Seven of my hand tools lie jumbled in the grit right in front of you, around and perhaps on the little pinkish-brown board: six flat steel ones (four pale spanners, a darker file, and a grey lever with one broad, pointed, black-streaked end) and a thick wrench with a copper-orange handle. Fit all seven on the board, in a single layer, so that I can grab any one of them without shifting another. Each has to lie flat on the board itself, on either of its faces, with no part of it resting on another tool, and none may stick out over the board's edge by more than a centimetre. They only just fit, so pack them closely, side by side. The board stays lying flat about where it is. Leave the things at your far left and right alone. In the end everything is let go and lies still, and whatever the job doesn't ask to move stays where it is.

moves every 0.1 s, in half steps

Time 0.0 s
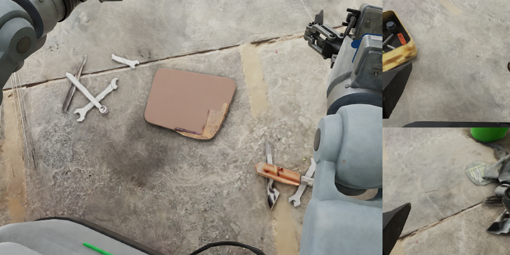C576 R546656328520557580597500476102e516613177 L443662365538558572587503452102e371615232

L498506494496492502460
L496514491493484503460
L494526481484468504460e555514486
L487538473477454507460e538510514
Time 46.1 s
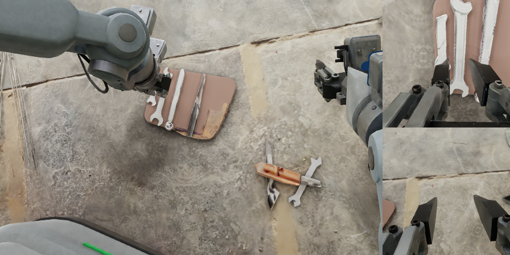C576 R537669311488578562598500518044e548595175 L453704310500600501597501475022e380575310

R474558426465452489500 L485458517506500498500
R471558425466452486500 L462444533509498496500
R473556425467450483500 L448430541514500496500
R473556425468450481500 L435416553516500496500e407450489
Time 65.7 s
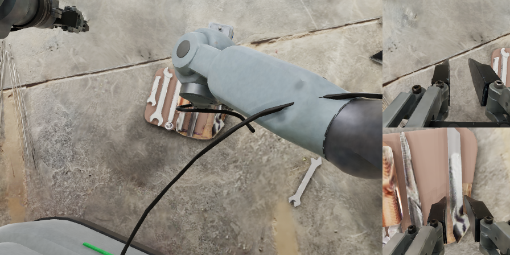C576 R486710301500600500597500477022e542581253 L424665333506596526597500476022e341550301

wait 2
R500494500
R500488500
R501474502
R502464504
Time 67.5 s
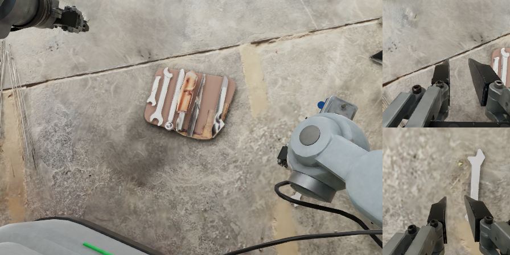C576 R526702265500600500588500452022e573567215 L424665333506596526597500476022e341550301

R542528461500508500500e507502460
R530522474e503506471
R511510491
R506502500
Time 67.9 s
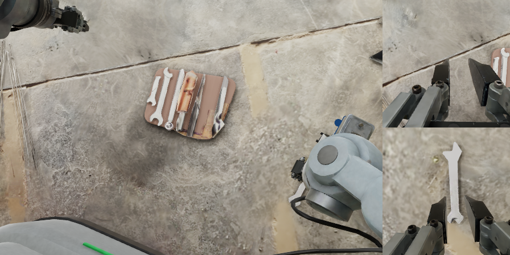C576 R531706261500600500586500450022e574567211 L424665333506596526597500476022e341550301

hold
hold
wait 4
R500506500500502500507
R500512500500502500507
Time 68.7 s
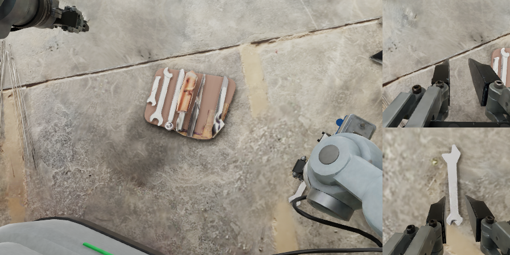C576 R532706261501600500586499449025e574567211 L424665333506596526597500476022e341550301

R497512499500500500505
R498512501
R498514501
R499512498
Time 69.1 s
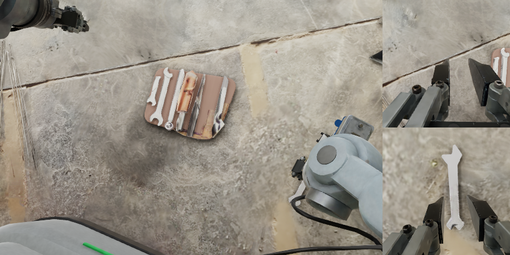C576 R531709261501600500586500449028e573569211 L424665333506596526597500476022e341550301

R497512499
R497514499
R497512499
R499512498
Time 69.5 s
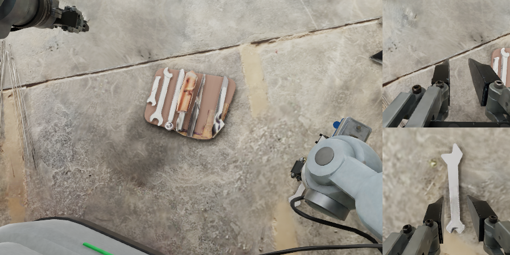C576 R531711261501600500586500449028e572570212 L424665333506596526597500476022e341550301

R500514500
R498512501
R499508498
R497506499
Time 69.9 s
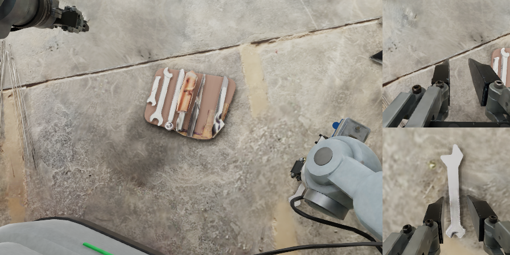C576 R532713261501600500586500449028e572571212 L424665333506596526597500476022e341550301

R497506499
R498506501
R498504501
hold
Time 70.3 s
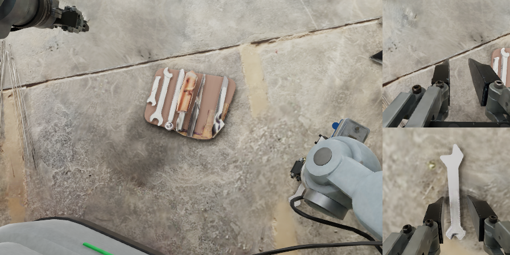C576 R532713261501600500586500449028e571571213 L424665333506596526597500476022e341550301

R500500500
hold
R500498500
hold
R500498500500500500473
R500498500500500500473
R500498500500500500484
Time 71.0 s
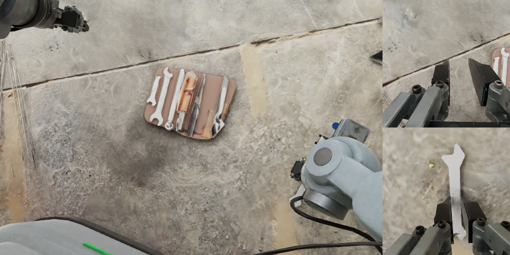C576 R532713261501600500586500449012e572571212 L424665333506596526597500476022e341550301

R500498500500500500490
R500500500500500500490
R500500500500500500490
R500476500
R500452500
R485446515
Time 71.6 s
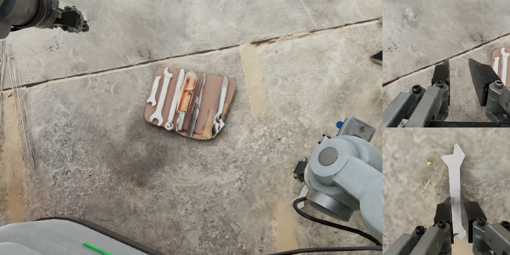C576 R532708261501600499586499449012e573568212 L424665333506596526597500476022e341550301

R468452526501496502490
R436460550501490502490
R416466568503486501490
R398480582503482503490e462542564
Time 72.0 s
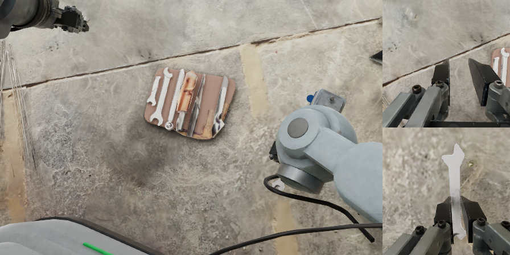C576 R519700271501600500590499456012e570570219 L424665333506596526597500476022e341550301

R401494580501484502490e450550568
R402502582500486500490
R404502581500486500490
R406500582500484500490
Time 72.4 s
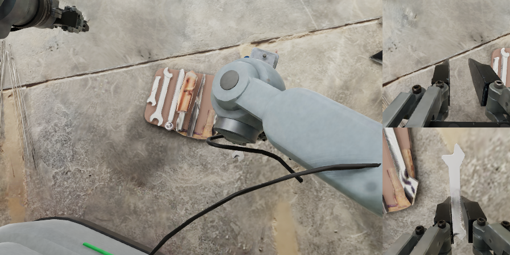C576 R500700285500600500594499465012e560578233 L424665333506596526597500476022e341550301

R411500583502484499490
R422502574502488499490e430528560
R435504562500490500490e436524548
R459514541
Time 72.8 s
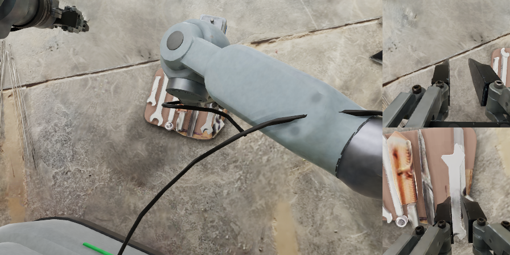C576 R482700301500600500597500476012e545583247 L424665333506596526597500476022e341550301

R474518526500498500490
R493514509
R496506502
hold
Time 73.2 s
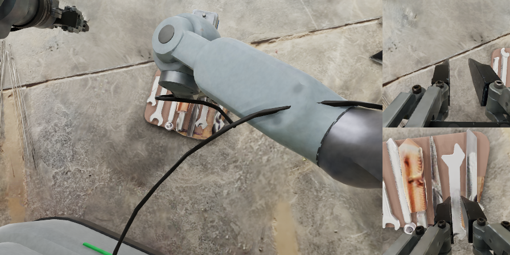C576 R480702303500600500597500477012e541585250 L424665333506596526597500476022e341550301

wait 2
R499516498
R500526500
R501526497
R502520499
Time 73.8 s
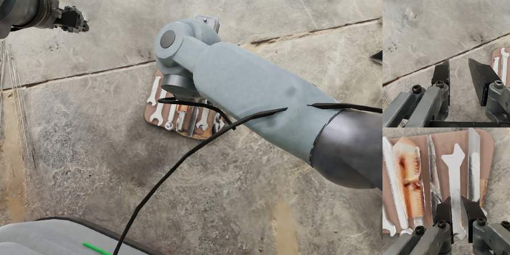C576 R480706303500600500597500477012e540586249 L424665333506596526597500476022e341550301

R502518499
R502512499
R499510498
R498512501
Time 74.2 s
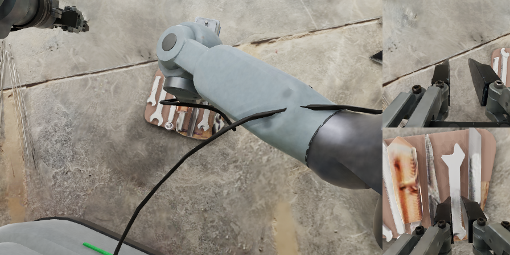C576 R480708303500600500597500477012e539587250 L424665333506596526597500476022e341550301

R499516498e493498509
R502512499e496494510
R503504501
R500500504
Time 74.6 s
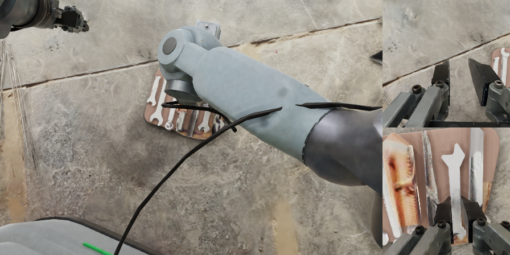C576 R480710302500600500597500477012e538586251 L424665333506596526597500476022e341550301

hold
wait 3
R501498502500500500514
R500498500500500500507
hold
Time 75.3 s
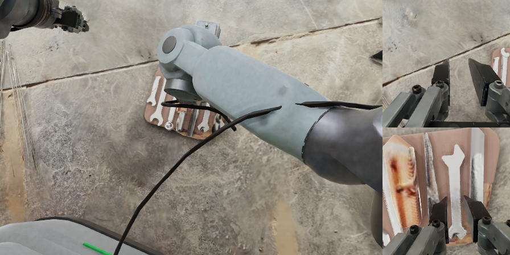C576 R480710303500600500597500477019e538586251 L424665333506596526597500476022e341550301

hold
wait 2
R500494500
R500488500
R501474502
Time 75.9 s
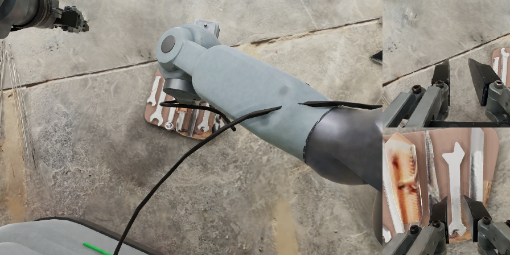C576 R480709302501600500597499477019e539585251 L424665333506596526597500476022e341550301

R501464502
R512458502
R523456497504500500500
R553460491508500499500
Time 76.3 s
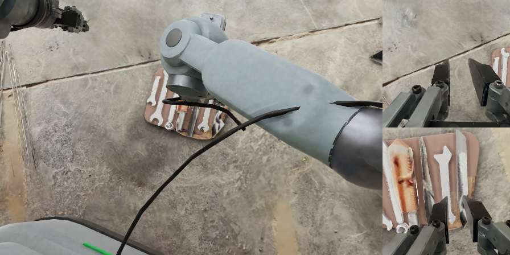C576 R485701302501600502597500476019e546581248 L424665333506596526597500476022e341550301

R570464482510500498500
R586454477512500497500
R587442475512498497500
R588436476512498497500
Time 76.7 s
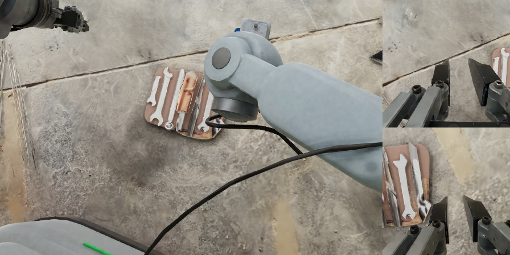C576 R504691297504599510597499476019e561572236 L424665333506596526597500476022e341550301

R586434477511498500500
R587434475511498500500
R590436476512500497500
R587438475512500497500
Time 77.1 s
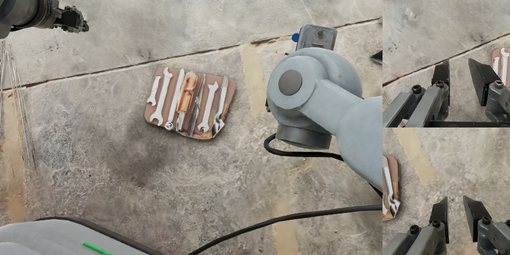C576 R523678292505598518597499476019e574560220 L424665333506596526597500476022e341550301

R586436477512498497500
R576444479510498498500
R564452482508500499500
R543468489
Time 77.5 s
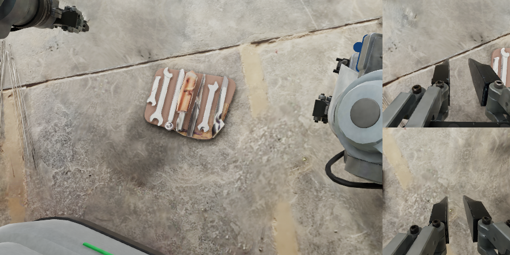C576 R538668288507597524597499476019e580550205 L424665333506596526597500476022e341550301

R528480495504500498500
R511490500
R503496501
R499498503
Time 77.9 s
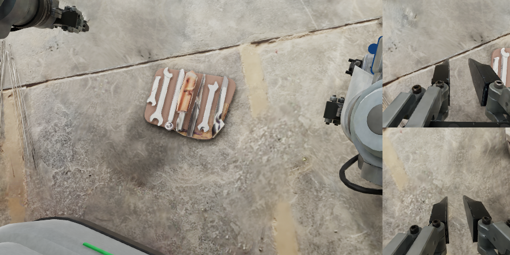C576 R541666287507597525597499476019e580549202 L424665333506596526597500476022e341550301

hold
hold
hold
hold
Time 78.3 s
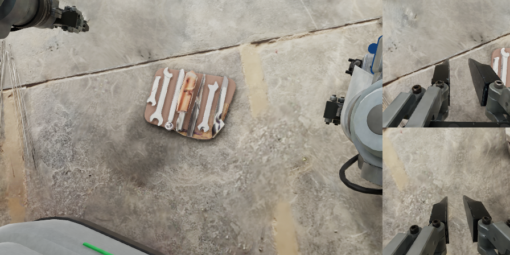C576 R541666288507597525597499476019e580549202 L424665333506596526597500476022e341550301

hold
hold
hold
hold
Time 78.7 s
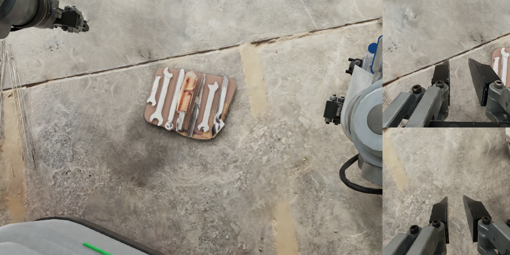C576 R541666288507597525597499476019e580549202 L424665333506596526597500476022e341550301

hold
hold
hold
hold
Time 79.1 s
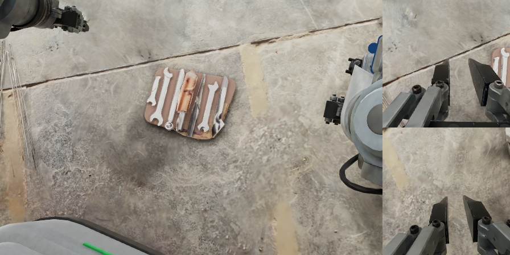C576 R541666288507597525597499476019e580549202 L424665333506596526597500476022e341550301

done
